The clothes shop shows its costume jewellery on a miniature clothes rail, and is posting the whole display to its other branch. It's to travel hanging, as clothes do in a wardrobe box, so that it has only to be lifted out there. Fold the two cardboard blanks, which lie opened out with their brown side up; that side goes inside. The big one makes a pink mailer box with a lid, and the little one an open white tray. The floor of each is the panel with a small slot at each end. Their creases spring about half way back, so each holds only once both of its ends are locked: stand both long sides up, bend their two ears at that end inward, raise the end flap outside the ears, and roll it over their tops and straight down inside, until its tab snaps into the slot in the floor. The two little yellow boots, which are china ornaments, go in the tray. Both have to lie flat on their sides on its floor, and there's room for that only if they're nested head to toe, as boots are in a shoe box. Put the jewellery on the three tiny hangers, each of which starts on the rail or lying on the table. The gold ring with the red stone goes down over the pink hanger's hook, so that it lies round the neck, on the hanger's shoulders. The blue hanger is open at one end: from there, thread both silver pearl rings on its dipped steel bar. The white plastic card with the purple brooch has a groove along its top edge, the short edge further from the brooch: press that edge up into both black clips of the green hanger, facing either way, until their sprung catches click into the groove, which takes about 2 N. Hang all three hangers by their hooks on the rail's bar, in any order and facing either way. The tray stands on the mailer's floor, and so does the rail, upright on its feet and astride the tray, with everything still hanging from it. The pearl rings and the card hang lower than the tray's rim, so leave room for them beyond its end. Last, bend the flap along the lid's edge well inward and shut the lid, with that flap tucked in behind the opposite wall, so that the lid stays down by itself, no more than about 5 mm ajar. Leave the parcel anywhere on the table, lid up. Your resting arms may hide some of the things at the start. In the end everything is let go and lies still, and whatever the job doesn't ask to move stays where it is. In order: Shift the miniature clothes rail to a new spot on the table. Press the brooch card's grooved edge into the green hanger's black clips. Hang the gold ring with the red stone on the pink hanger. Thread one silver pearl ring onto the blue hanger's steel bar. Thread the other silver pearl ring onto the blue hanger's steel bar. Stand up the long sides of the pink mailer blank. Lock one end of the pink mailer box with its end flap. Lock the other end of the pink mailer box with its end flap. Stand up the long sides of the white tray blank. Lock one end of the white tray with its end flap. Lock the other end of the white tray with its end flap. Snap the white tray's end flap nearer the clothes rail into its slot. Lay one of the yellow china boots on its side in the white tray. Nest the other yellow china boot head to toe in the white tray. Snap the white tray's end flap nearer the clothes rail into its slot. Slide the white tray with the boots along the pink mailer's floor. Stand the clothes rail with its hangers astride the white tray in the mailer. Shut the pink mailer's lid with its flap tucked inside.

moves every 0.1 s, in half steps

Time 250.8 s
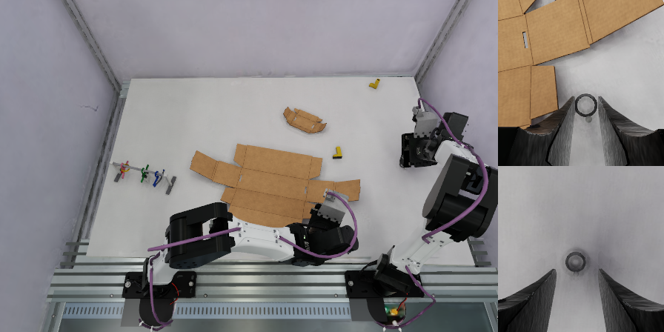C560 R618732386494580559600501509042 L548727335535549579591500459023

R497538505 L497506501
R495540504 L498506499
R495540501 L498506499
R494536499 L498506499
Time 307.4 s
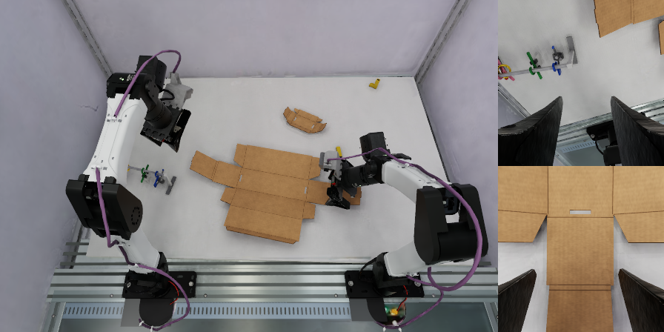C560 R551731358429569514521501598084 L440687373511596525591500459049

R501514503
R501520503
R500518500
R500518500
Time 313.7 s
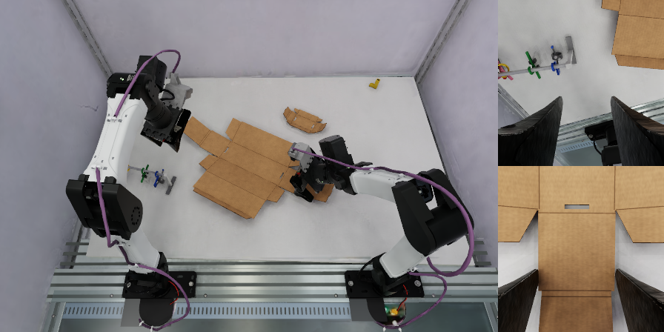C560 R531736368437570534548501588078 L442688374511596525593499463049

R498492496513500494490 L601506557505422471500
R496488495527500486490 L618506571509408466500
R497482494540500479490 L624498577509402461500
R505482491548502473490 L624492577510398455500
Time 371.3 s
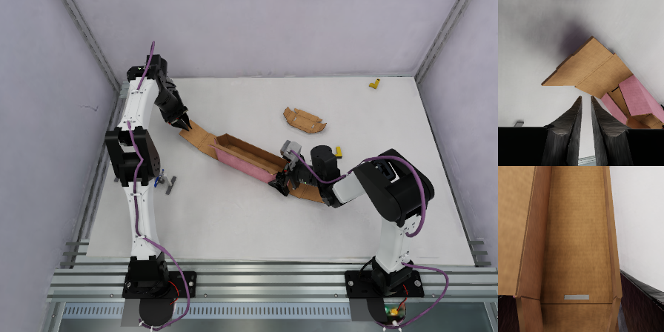C560 R512734377417534544547501588077 L443720413526595519587469537008

L470478552578582465500
L472468551587580470500
L472456556596578470500
L471446562602576472500
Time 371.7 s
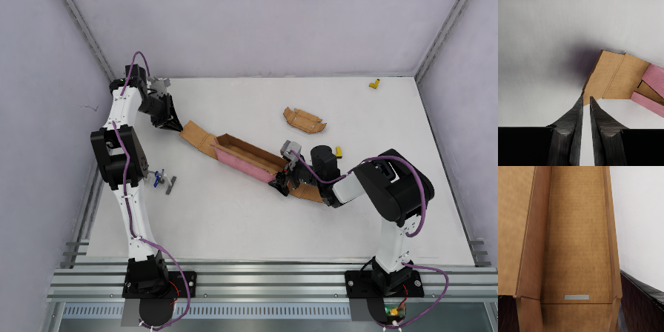C560 R512734377417534544547501588077 L434724417550581531586450492006

L483446553582558478500
L499452537558538483500
L516460523537524489500
L523466516525516489500
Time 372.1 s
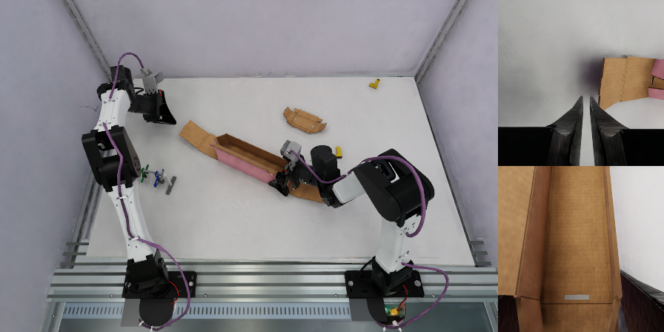C560 R512734377417534544547501588077 L430722422560570540580450467006

L522470510519512491500
L520472509517510491500
L517474507514508492500
L511474504510504494500
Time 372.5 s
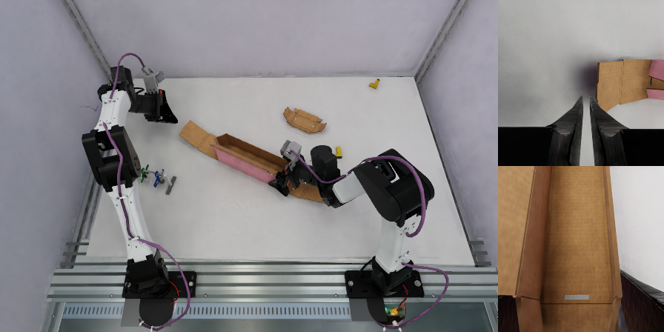C560 R512734377417534544547501588077 L431721422563566541578450462006

L508476502506502497500
L504484500
L503494499
hold
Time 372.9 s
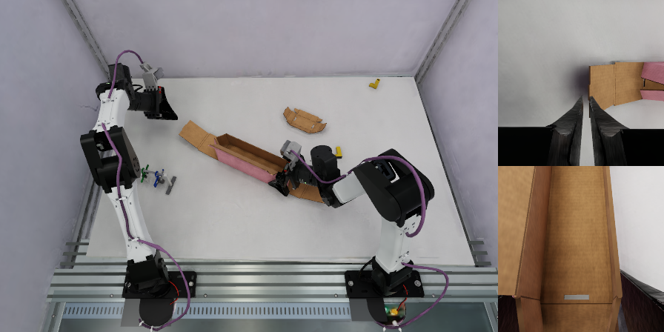C560 R512734377417534544547501588077 L432717423564563543576450459006

L501506498
L500506500
L501506498
L500506500
L500506500
L498506499
L498506499
L498506499
R500502500499500497500 L498516496
L497526494
R500504500499500495505 L498540496
R502506501497500494500 L498554496
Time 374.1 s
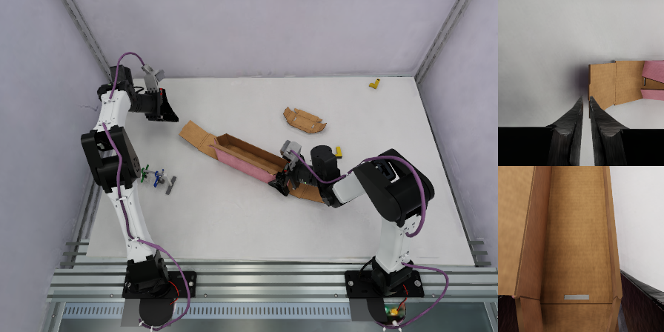C560 R512735377417534544547501588077 L433720422565564542576449459006

R502508501496500491500 L496556500
R503508502494502490500 L495560504
R503510502496502491500 L494562506
R504510500497502494500 L494564506
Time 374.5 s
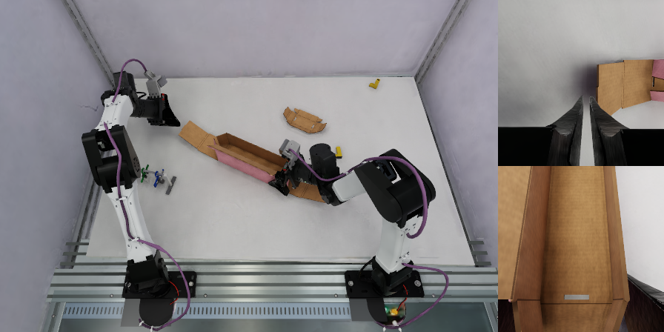C560 R512735377417536543547501588077 L433724421565564542576449459006

R504508500497502494500 L494556506
R504508500497502494500 L495548504
R503508499497502494500 L514540492496502500500
R503508499499502495500 L534536478492502498500
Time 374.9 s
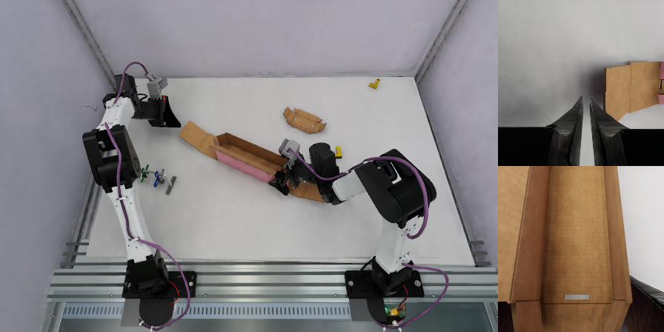C560 R512735377418537543546501589077 L433728422565563542576450458006

R503508499 L550534466484504491500
R503508499 L561526464480506486500
R503508499 L559504470478508482500
R503506499 L562500465472510477500
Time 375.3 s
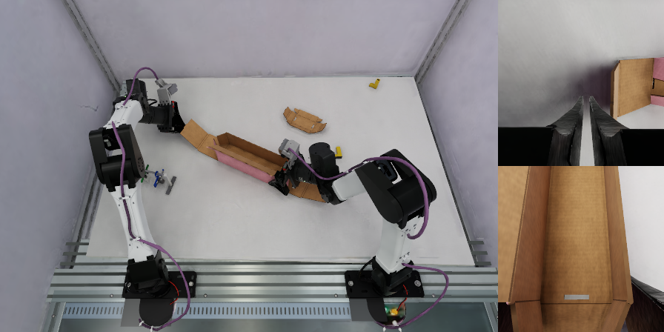C560 R512735377418538543546501589077 L440731418567564536574446460006

R503506499 L573498455466512475500
R502504501 L581504448463514476500
R502504501 L583510442463516483500
R502504501 L579508444468516488500
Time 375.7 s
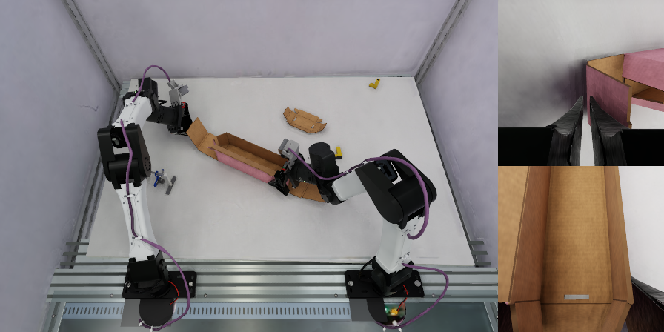C560 R512735377418538543546501589077 L451730413574563523567436462006

R502504501 L567500453474514494500
R502504501 L558494455475512495500
R502504501 L549490459479508497500
R503504499 L542486464480506498500
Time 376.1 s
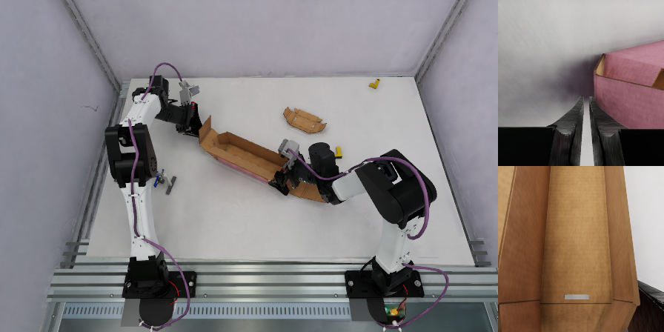C560 R512735377418538543546501589078 L457728410574565516565435462005

R503506499 L536490466481506496500
R503506499 L543482462481506493500
R501506498 L548476458482506492500
R501506498 L553472457480506491500
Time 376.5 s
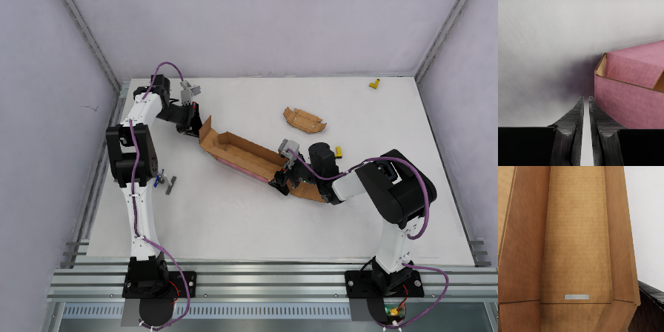C560 R512735377418538543546501589078 L457728410573567516567436462005

R503506499 L553470457481506489500
R503506499 L556466456479506488505
R503506499 L558460453480506486505
R503506499 L562456450480506483505
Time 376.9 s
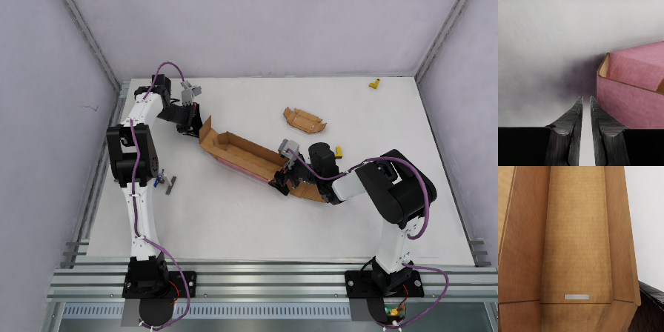C560 R512735377418538543546501589078 L457729410571569515568438462007

R503506499 L567450449481506482500
R503506499 L568448447479506481500
R503506499 L568450447479506481500
R503506499 L568450447480506479500
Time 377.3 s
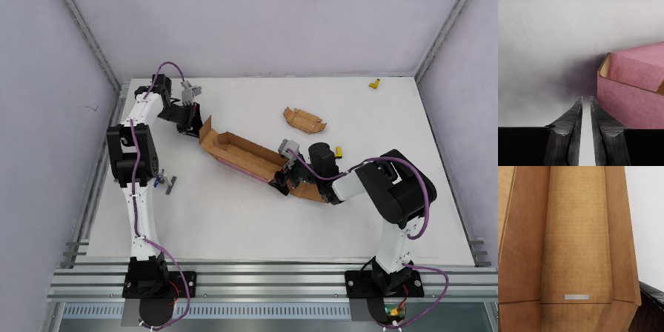C560 R512735377418538543546500589078 L457729410570569516569438463007

R501506498 L568450447480506479500
R501506498 L568448447480506479500
R501506498 L568450447480508479500
R503506499 L568450447481508477500
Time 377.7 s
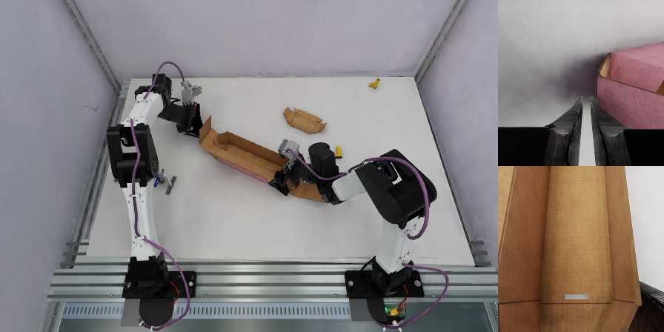C560 R512735377418538543546500589078 L457729410570570516570439463008

R503506499 L568450447481508477500
R501506498 L568450447481508477500
R503506499 L568450447481508477500
R501506498 L568450447481508477500
R503506499 L568450447481508477500
R503506499 L568450447481508477500
R503506499 L568450447481508477500
R500500500500500500500 L500500500500500500500
hold
L504498498
L507496495
L507496495
R500498500501500503500 L495498497499498490500
L481500501498494483500
R500496500501500505500 L470500503500490477500
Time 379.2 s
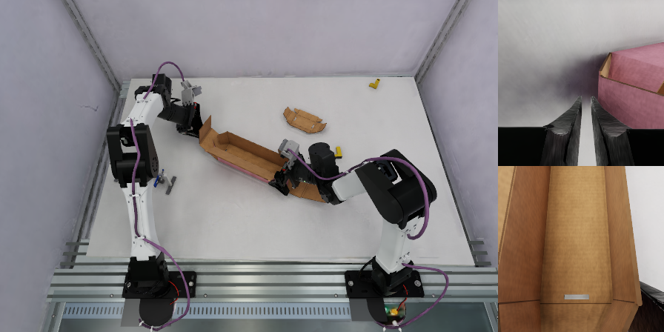C560 R512735377418538543546500589078 L457729410570569516569438463009

R500496500503500506500 L464502507501488470500
R500494500504500509500 L450504515507486476500
R500494500506500510500 L443502522513484486500
R500494500504500509500 L442496528519486495500
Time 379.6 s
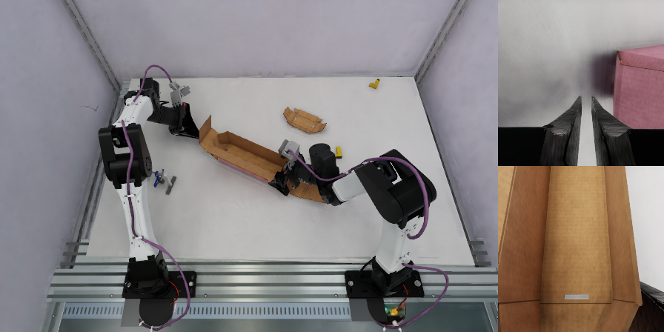C560 R512734377418537543546499589078 L450729412574563522566433466009

R500494500502500508500 L443488529522486501500
R500494500502500508500 L444474532526488506500
R498494499502500508500 L447464531527490509500
R498494499500500507500 L448460530526492511500
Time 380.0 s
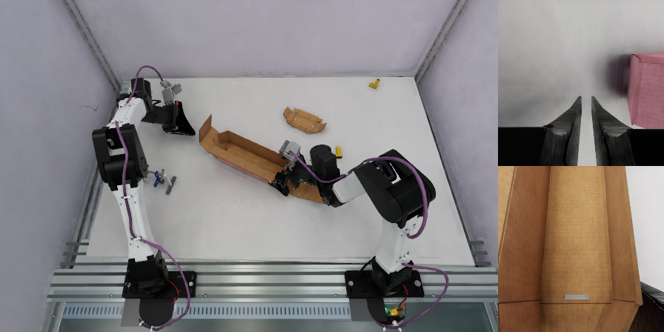C560 R512734377418535544547499588078 L446729415573562529568436465009

R497496501 L457470521519492511500
R497496501 L459480518516494512500
R496496500 L460482516516494512500
R497496501 L459482518516494512500
